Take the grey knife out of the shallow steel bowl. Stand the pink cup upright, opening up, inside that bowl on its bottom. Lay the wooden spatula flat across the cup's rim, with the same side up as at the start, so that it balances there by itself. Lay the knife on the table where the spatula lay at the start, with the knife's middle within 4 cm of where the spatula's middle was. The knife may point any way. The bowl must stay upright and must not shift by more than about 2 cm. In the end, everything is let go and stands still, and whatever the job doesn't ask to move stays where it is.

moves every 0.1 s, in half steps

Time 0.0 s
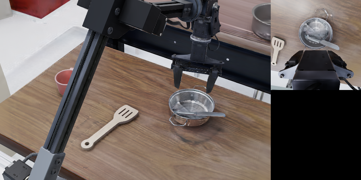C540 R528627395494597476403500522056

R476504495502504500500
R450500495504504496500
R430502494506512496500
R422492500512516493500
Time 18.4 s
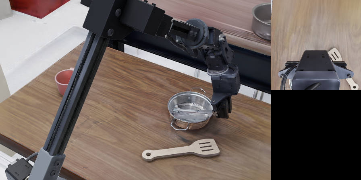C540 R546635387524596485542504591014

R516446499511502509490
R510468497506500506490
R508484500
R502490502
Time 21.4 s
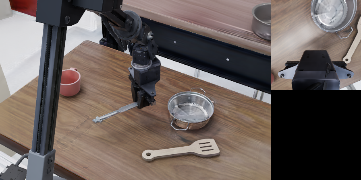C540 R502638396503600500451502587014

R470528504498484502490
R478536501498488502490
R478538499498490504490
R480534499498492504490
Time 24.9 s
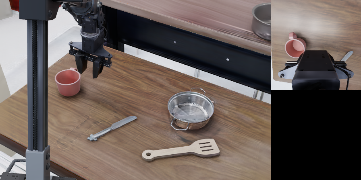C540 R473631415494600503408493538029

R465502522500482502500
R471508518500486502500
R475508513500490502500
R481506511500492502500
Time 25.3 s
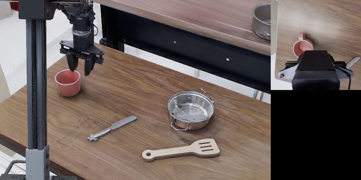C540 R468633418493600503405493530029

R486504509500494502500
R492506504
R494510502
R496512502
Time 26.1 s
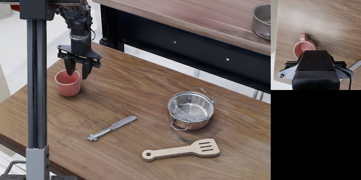C540 R467636419493600502405492529029

R498498504
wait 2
R496514500
R496530496
R496536492
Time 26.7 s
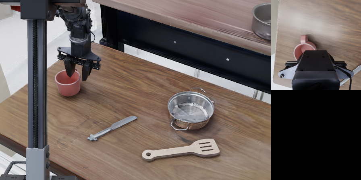C540 R466638420492600504405492528029

R496534492
R496522494496500500471
R498510496498500500471
R500504498498500500484
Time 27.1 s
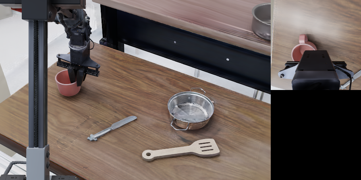C540 R466642419492600503404492528008

R500502498500500498493
R502502498500500498493
R502502498498500500493
R500488498
R500474498
R500454500
R500440500
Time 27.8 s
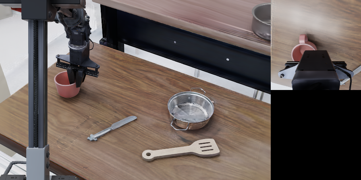C540 R465640417492600498404492528008

R500440504
R500446508
R500468506
R500482504
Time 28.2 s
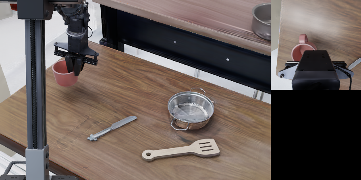C540 R465633418491600500404492527008

R500488502
R500490502
R500490502
R500490502
R500490502
R500494502
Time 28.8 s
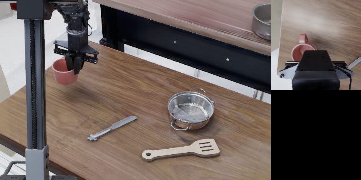C540 R465632418491600500404491528008

hold
hold
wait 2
R524500491500502498493
R543498484500504498493
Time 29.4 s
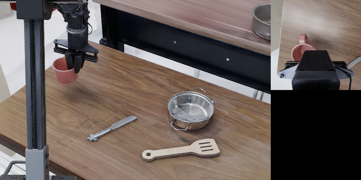C540 R466631418492600501404492528008

R563498477502512500493
R581500472500520500493
R587500471500524500493
R585498473502526500493
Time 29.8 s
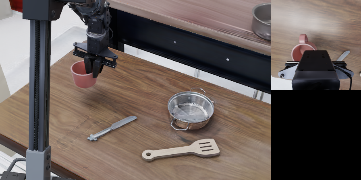C540 R478631412492600500408492539008

R585498471502526500493
R587498471502526500493
R561500479502518500493
R559500479502518500493
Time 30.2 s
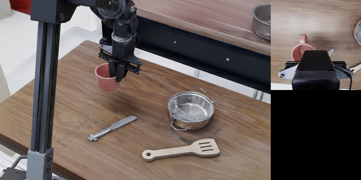C540 R490630408492600502415493552008

R569502474502520500493
R580500470502524500493
R561502475500518500493
R561502475500518500493
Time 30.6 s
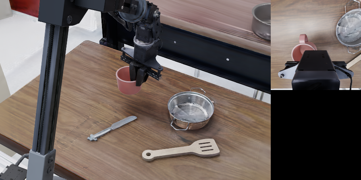C540 R501630404493600503422493562008

R569502472502520500493
R578500468502524500493
R561502475500518500493
R559506475500518502493
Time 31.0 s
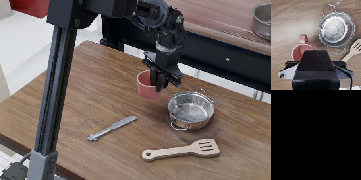C540 R512629400494600505430492571008

R569506472500520502493
R578508468500524500493
R557508473500518500493
R553522473498516502493
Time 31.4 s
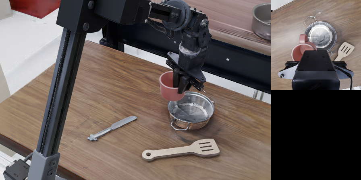C540 R523629396496600507438492578008

R555530475498514502493
R551530477500512502493
R535538480500510502493
R519538487
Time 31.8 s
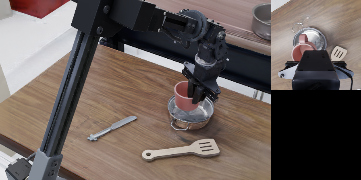C540 R530633393496600506444492582008

R512538493
R508534494
R506528492
R506524494
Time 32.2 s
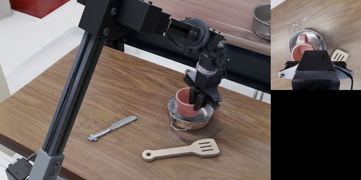C540 R531637393496600506444493582008

R506524496
R504526494
R502526494
R502520494
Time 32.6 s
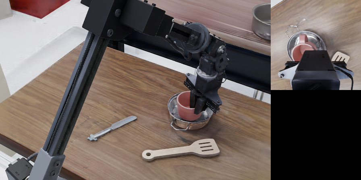C540 R532640393497600506444493582008

R502516494500500502514
R502512494500500502514
R502510494500502502511
R502510494
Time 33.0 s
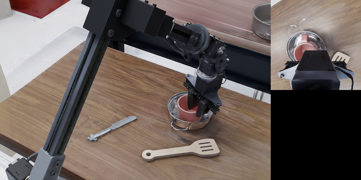C540 R532640393496600506444493582020

R502510494
R502508496
R500506498
hold
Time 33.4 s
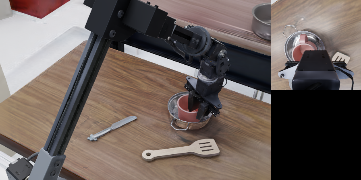C540 R532641393496600506444492583021

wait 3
R502476498
R502454496
R497442490500504498500
R495438484500508498500
R476460465498520496508
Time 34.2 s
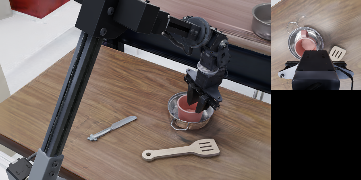C540 R530635390494600506448492585022

R463484450496530496508
R470494458494522496500
R470500462496522494509
R466508458496526494509
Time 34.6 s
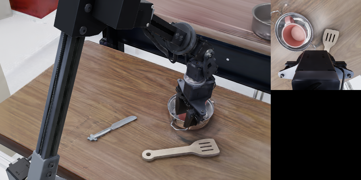C540 R523636380496600502466497594034

R464510458494524496505
R474510471498518496508
R481514479498514496507
R485516483498512496500
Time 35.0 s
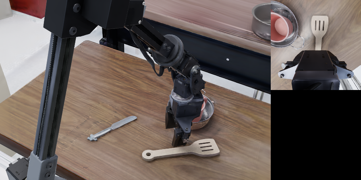C540 R518640374497600499479500598043

R487512487498508496500
R487510491498506498500
R494504496
R496504502
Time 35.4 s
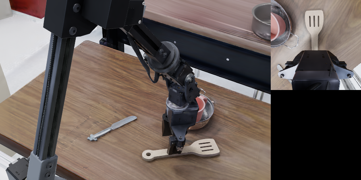C540 R517642372498600499484501599043

R498508504
R498512502
R498514500
R498512502
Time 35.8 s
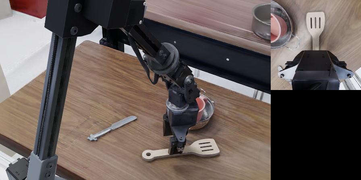C540 R517643372499600500484500599043

R496508500
hold
hold
hold
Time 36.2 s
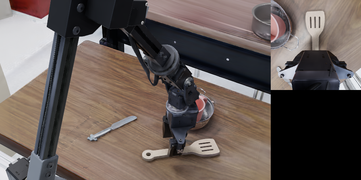C540 R517644372499600500484500599043

hold
hold
hold
hold
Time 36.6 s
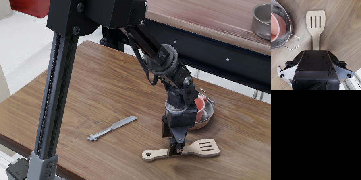C540 R517644372500600500483500599043

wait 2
R504514496
R508526494
R504530492
R502528492
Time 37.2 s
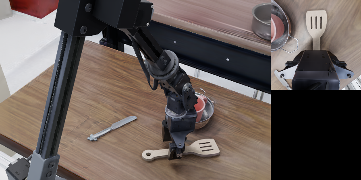C540 R517648373500600500483500599043

R502518494498502502460
R502508494498502502460
R502502496500500500471
R502500498500500500480
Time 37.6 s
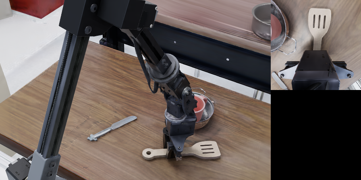C540 R517649373500600500483500599021

R504502496500500500480
R502500498500500500480
R502488498
R502478498
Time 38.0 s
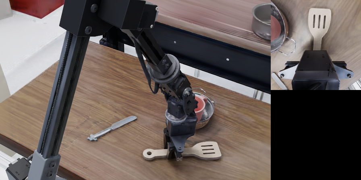C540 R517649372500600500484500599021

R502462500
R500450500
R502452504
R504460504
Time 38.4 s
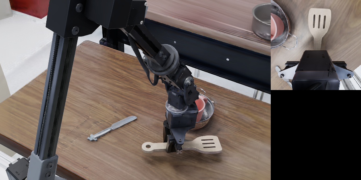C540 R517643371498600498484502599021

R502476504
R502488502
R500494502
R500494502
R500494502
R500494502
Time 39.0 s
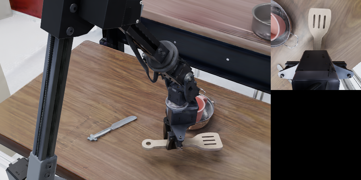C540 R517641371499600499484501599021

R500496502
hold
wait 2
R503480514500504500490
R505462526
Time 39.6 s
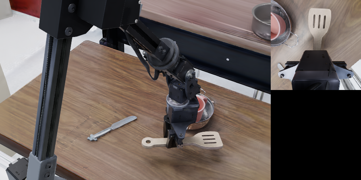C540 R517639372498600497484502599021

R509464554502508498490
R510474572502514498490
R506482580502510498490
R502496578500508500490
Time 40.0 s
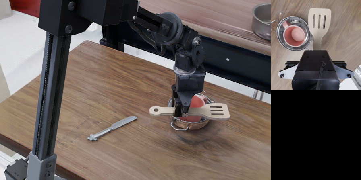C540 R521631385500600501494499600021

R500506568498508502490
R499510558498508502490
R496510538
R495520526496504500490
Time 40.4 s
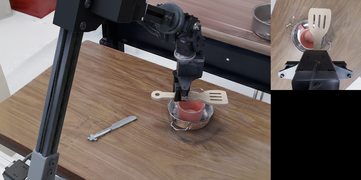C540 R522631394500600501499499600021

R497524524
R497526520498502502490
R497524516
R497518510
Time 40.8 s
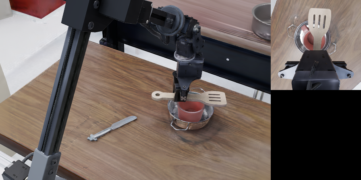C540 R522634397499600500499500600021

R496518508
R496518506
R496520504
R496522504
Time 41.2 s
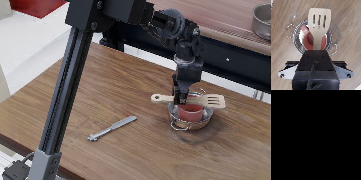C540 R522636397499600499499501600021

R496518504
R496514504
R496510504
R496508504
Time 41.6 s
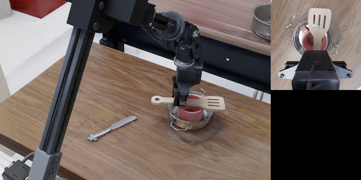C540 R522637397499600499499501600021

R496508504
R496508504
R496506502
hold
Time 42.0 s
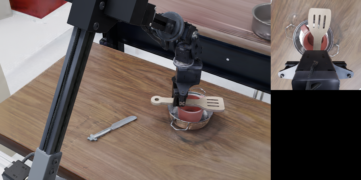C540 R522638398499600499500501600021

hold
hold
R500500500500502500516
R500500500500502500516
R500502500500500500513
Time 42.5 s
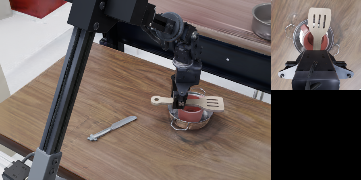C540 R522638398499600499501501600035

hold
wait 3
R500482500
R500464498
R500440498
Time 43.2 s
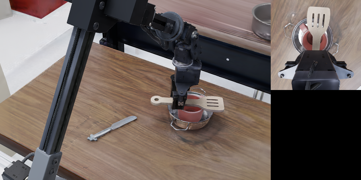C540 R521637397498600497501503600036

R498422494
R498426496
R496444496
R498468496
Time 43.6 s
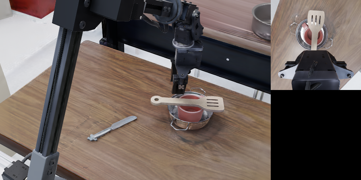C540 R521627397498600498501502600036

R500484498
R498492498
R500494498
R500494498
R498494498
